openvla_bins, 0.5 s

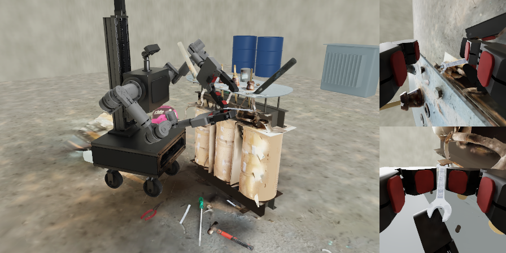R 285 -90 1720, 87 -19 -46, 39 -30 87, 2. L 233 -167 1679, 50 73 -46, -36 66 66, 106. Camera 1199, 0 -94 -34

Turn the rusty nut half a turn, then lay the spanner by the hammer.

128 128 128 128 129 128 0 128 128 129 128 129 128 255
